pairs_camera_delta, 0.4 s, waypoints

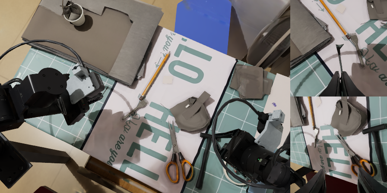R 167 101 658, -42 -21 88, 68 57 46, 39. L -118 -1 745, 67 -10 73, 44 85 -29, 5. Camera 826, 0 -23 -97

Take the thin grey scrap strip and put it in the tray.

R: position x=-59 y=-43 z=-40 rotation rx=-12.4 ry=-25.2 rz=+24.0 grip=-1 | L: position x=+87 y=+1 z=-52 rotation rx=+27.6 ry=+16.4 rz=+18.9 grip=-1
